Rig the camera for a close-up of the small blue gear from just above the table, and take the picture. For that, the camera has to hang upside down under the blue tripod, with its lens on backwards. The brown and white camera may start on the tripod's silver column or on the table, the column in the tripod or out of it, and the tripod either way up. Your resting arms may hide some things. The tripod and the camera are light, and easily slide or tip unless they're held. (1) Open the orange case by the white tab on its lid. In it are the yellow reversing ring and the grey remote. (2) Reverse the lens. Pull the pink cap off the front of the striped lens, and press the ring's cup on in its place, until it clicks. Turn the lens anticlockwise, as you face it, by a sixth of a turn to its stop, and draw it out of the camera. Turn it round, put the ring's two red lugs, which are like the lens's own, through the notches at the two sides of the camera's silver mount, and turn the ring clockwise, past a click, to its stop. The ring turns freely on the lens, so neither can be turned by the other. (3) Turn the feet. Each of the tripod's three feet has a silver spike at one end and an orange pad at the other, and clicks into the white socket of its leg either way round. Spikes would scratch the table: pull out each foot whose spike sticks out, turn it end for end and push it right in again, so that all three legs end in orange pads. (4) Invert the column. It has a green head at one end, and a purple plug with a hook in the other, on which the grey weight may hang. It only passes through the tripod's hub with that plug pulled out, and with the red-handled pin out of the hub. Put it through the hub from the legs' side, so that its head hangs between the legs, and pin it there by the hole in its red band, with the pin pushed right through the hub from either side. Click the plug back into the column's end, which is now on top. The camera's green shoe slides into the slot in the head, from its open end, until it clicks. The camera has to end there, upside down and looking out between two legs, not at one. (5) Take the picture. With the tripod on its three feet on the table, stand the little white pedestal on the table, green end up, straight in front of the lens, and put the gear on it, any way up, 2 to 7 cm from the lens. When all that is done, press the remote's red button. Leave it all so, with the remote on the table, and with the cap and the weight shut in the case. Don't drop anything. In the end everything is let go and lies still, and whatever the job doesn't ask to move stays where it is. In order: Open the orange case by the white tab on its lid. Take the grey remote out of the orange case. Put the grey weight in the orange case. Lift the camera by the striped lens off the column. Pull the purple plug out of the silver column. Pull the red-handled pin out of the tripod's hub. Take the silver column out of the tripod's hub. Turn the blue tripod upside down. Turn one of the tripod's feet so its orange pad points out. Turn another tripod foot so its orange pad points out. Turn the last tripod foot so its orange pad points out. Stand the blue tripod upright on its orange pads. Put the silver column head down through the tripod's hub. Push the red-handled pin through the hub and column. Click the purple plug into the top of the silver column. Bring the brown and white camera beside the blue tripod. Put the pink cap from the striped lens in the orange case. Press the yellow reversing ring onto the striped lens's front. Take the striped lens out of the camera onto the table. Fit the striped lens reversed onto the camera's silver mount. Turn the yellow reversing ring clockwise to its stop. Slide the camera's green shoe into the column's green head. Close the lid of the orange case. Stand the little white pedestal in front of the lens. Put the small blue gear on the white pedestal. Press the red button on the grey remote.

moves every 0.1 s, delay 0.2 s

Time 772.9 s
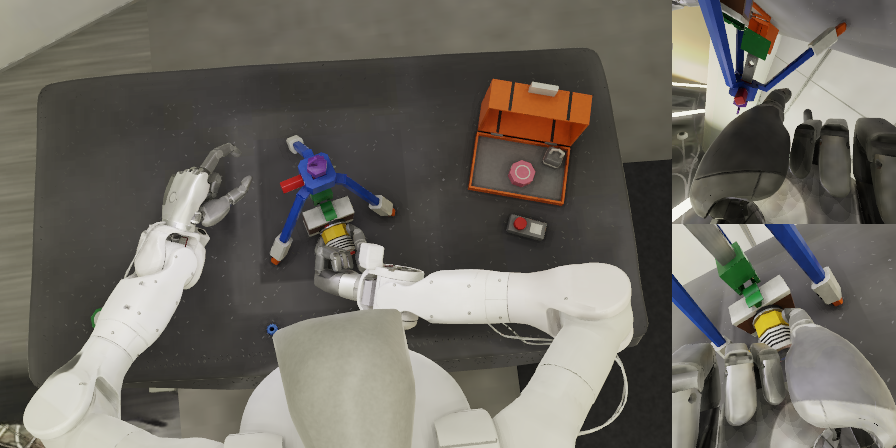C576 R502867339479527594587462531043e601803294 L459846366576537553458465584037e401814253

Re501506497 L513502504502500502500
L513501503502501503500
L513501503502501503500
L512502504502500502500
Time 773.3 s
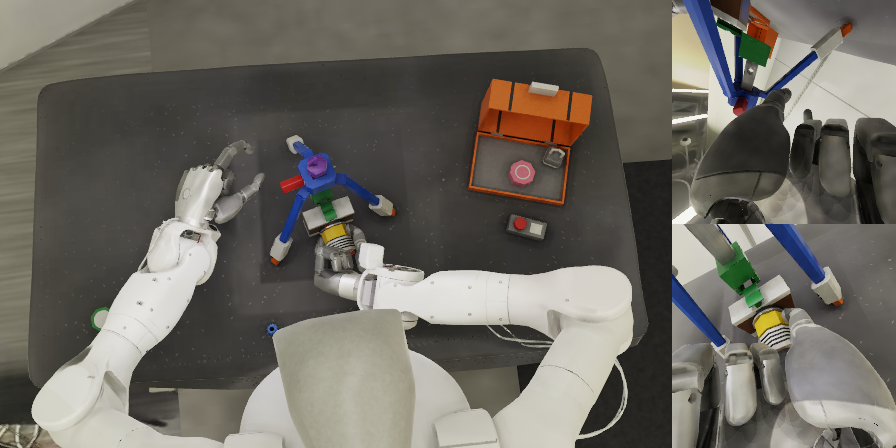C576 R502867339479527594587462531043e601804293 L465847367576538553461462584037e404815256

L511502503502500502500
L510501503
L508501503502500502500
L507501502
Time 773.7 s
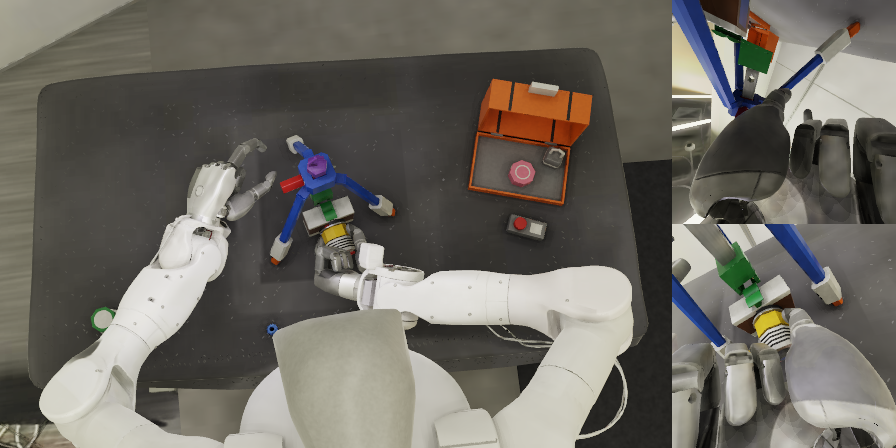C576 R502867339479527594587462531043e601804293 L470848369575539553462459583037e406817258

L507501502
L506501502501500501500
L506500502502500502500
L505500501
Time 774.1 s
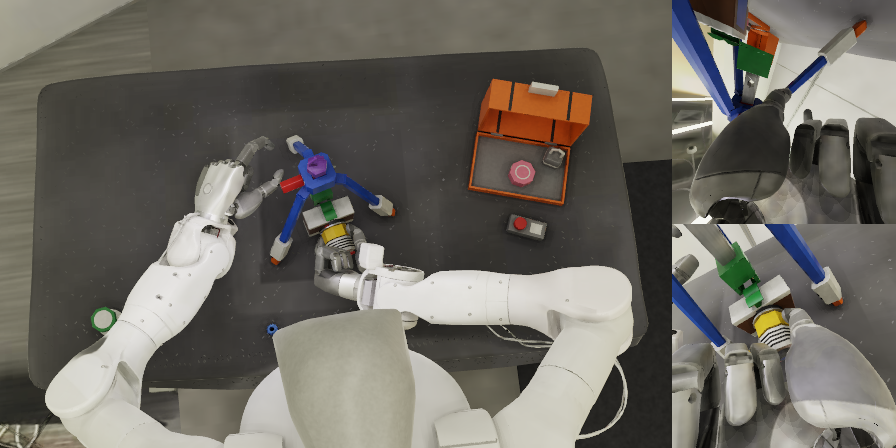C576 R502867339479527594587462531043e601804293 L473848369575540553464457583037e407817260

L504501501
L503501501501500501500
L503500501
L503500501
